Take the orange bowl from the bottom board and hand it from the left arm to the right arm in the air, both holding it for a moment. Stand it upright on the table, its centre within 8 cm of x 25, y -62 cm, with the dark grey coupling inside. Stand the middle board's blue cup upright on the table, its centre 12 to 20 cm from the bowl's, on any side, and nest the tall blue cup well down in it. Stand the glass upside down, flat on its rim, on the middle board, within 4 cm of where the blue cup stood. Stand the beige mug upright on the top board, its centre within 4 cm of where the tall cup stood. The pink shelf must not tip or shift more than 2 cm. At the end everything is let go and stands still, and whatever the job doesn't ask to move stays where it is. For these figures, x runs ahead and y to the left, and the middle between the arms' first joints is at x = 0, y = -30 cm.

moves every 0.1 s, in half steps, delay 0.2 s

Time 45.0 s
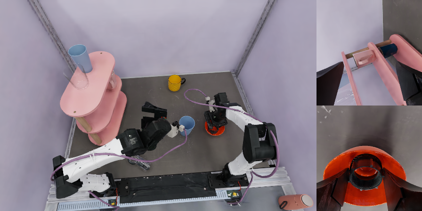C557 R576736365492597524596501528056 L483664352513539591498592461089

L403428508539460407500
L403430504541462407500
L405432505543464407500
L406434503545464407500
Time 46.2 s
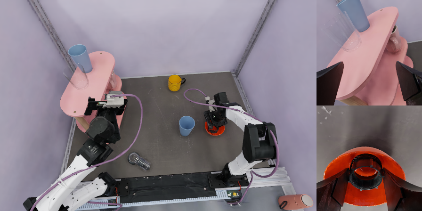C557 R576735365492597524596501528056 L436639354468488594585540535089

L444476544550490454500
L460490547536496471500
L472492546530500480500
L487494539523506488500
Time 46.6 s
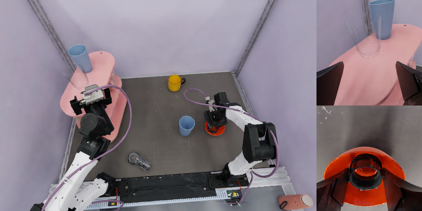C557 R576735365492597524596501528056 L422636358448479583583511555089

L494492532519508491500
L501486518517510493500
L505486512514510495500
L508490505510508497500
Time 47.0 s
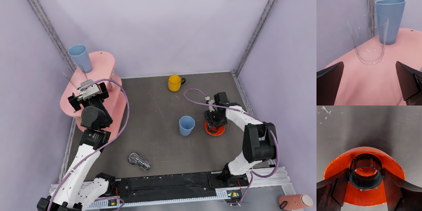C557 R576735365492597524596501528056 L417638364443478579581505559089

L506496498506504496500
L506496496506504496500
L506494496508504497500
L504494496508504497500
L504494498508504497500
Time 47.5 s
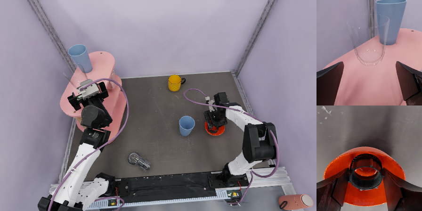C557 R576735365492597524596501528056 L417638365443478579581504559089

L504494498508504497500
L504494498508504497500
L504494498508504497500
L506494498508504497500
L504494498508504497500
L504496498506504498500
L504498498504504498500
L504498498504504498500
